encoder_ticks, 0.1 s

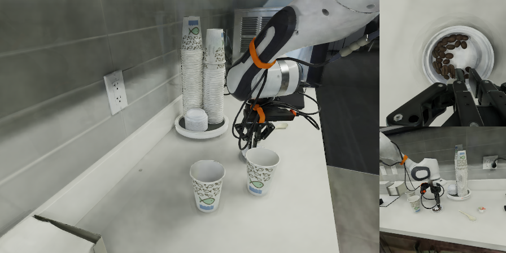R joints 40 38 -46 -116 40 138 10, 592 -49 35, 1 -1 -100, 63 78 0, 11. Camera 222 535 475, 68 -56 -47, -65 -76 -4
2503,2476,1527,728,2506,3620,2157,11

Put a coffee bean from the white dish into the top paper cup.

2526,2450,1524,689,2497,3640,2122,11
